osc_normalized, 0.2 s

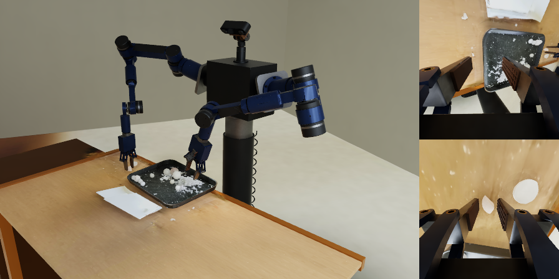R 355 -435 22, 0 0 -100, -98 -18 0, 31. L 358 117 183, 1 -39 -92, 1 -92 39, 49. Base. Camera 1229 1228 846, -62 -71 -34, -75 66 0

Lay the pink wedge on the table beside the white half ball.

[0.000, 0.000, 0.000, 0.000, 0.000, 0.000, 0.16, 0.000, 0.000, 0.000, 0.000, 0.000, 0.000, -0.33, 0.000, 0.000, 0.000]
